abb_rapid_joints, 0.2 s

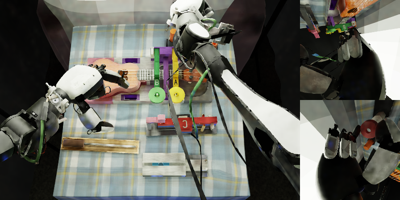R joints -12 -103 116 -54 -32 -30, 641 -116 77, -3 -1 -100, -100 -9 4, 41, tips 41 107 71, 45 44 84, 26 79 3, 39 82 -12, 57 74 -22. L joints 39 -48 55 -4 -29 28, 413 102 117, -23 -81 -54, 95 -31 6, 94, tips 16 -132 82, 18 -15 91, 19 -76 14, 35 -76 4, 52 -75 -7. Camera 151 -9 869, 34 3 -94, 1 -100 -3
T_ROB_R: MoveAbsJ [-11.9,-103.1,116.0,-54.4,-31.6,-30.3], vmax, fine, tool0;
T_ROB_R: g_MoveTo 40.6;
T_ROB_R: Set_thumb [40.6,106.8,71.0];
T_ROB_R: Set_index [44.7,44.5,83.7];
T_ROB_R: Set_middle [25.8,79.3,3.4];
T_ROB_R: Set_ring [39.1,81.9,-12.1];
T_ROB_R: Set_little [56.7,73.7,-21.6];
T_ROB_L: MoveAbsJ [39.0,-48.2,54.9,-4.4,-29.2,28.0], vmax, fine, tool0;
T_ROB_L: g_MoveTo 94.0;
T_ROB_L: Set_thumb [16.3,-132.3,82.0];
T_ROB_L: Set_index [18.5,-15.0,91.1];
T_ROB_L: Set_middle [18.7,-76.0,14.2];
T_ROB_L: Set_ring [35.1,-75.6,3.6];
T_ROB_L: Set_little [51.8,-74.8,-7.0];

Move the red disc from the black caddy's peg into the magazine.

T_ROB_R: MoveAbsJ [-9.6,-94.1,98.1,-59.3,-39.7,-24.7], vmax, fine, tool0;
T_ROB_R: g_MoveTo 0.0;
T_ROB_R: Set_thumb [40.6,106.9,71.0];
